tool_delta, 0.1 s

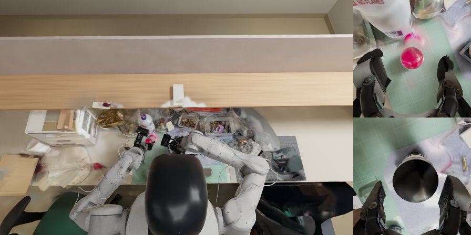R 2 1217 317, -41 90 13, 29 0 96, 87. L -174 1232 358, 23 73 64, 94 0 -33, 75. Camera 1343, 1 92 39, 100 -1 0

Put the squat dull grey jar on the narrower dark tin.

R486494473500500500501 L500500500500500500499
